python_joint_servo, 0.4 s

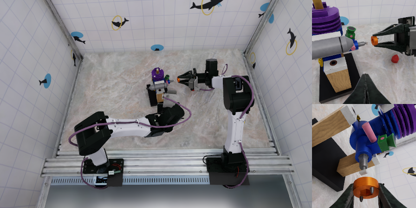R joints 7 128 77 14 -80 -99, 448 -97 117, 5 99 -10, 45 7 89, 27. L joints -68 97 56 11 -55 -27, 290 -35 179, 95 -14 -29, -14 -99 1, 0. Camera -174 2 945, 49 4 -87, 0 -100 -4
right.servo_j([0.116, 2.231, 1.341, 0.252, -1.399, -1.733])
right.gripper.move(0.027)
left.servo_j([-1.191, 1.701, 0.978, 0.188, -0.959, -0.469])
left.gripper.move(0.000)

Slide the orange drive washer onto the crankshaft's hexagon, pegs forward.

right.servo_j([0.143, 2.236, 1.333, 0.312, -1.374, -1.653])
right.gripper.move(0.020)
